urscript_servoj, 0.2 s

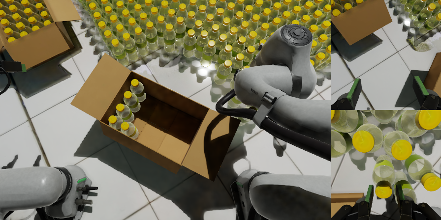R joints 0 -24 10 -159 6 136 34, 361 -326 172, 0 0 -100, -44 -90 0, 45. L joints 6 -62 7 -161 1 125 10, 343 445 370, 44 -2 -90, 3 -100 4, 90. Camera 57 -47 925, 28 3 -96, 2 -100 -3
servoj([-0.0020, -0.4178, 0.1788, -2.7758, 0.0960, 2.3703, 0.5859]) # right
rq_move(129) # right
servoj([0.0999, -1.0773, 0.1265, -2.8115, 0.0123, 2.1854, 0.1728]) # left
rq_move(2) # left

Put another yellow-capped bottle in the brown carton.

servoj([-0.0030, -0.3890, 0.1802, -2.7718, 0.0974, 2.3884, 0.5876]) # right
